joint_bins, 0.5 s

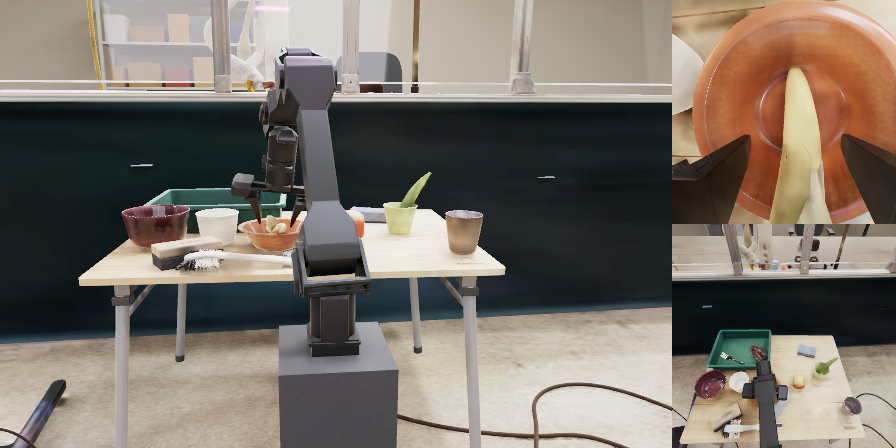R joints 8 122 98 -48 -4 12, 472 78 63, 28 11 -95, -5 -99 -13, 62. Camera -616 56 297, 97 -10 -22, -10 -100 0

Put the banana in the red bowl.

128 122 140 110 128 128 201
